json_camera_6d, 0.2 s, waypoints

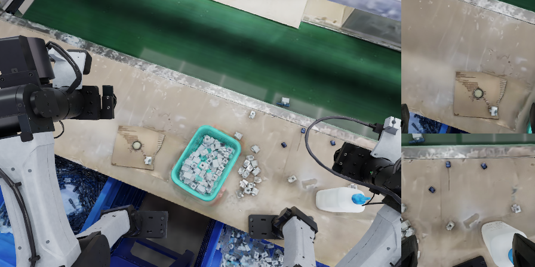R 346 61 546, 17 -14 98, 93 35 -12, 77. L -248 -77 552, 1 -20 98, 100 3 -1, 98. Camera 814, 0 -30 -96
{"right": {"position": [0.346, 0.061, 0.546], "rotation": [0.327, -0.926, -0.189, 0.929, 0.352, -0.116], "gripper": 0.077}, "left": {"position": [-0.248, -0.077, 0.552], "rotation": [0.029, -0.979, -0.201, 0.999, 0.031, -0.005], "gripper": 0.098}}

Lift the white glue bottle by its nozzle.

{"right": {"position": [0.366, 0.119, 0.546], "rotation": [0.383, -0.897, -0.220, 0.901, 0.416, -0.126], "gripper": 0.066}, "left": {"position": [-0.248, -0.077, 0.552], "rotation": [0.029, -0.979, -0.201, 0.999, 0.031, -0.005], "gripper": 0.098}}
